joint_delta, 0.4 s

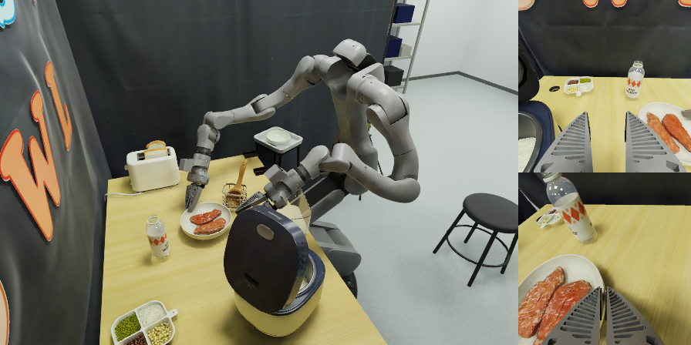R joints -37 -29 -32 -81 46 -59 15, 649 -62 54, 43 53 -73, 51 -81 -29, 7. L joints 94 21 -4 -154 -51 61 44, 497 231 208, 87 4 -50, 5 -100 1, 63. Camera 722 1017 953, -28 -78 -56, -94 34 0

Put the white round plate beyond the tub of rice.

R478530491450508474465493 L500500500500500500500501
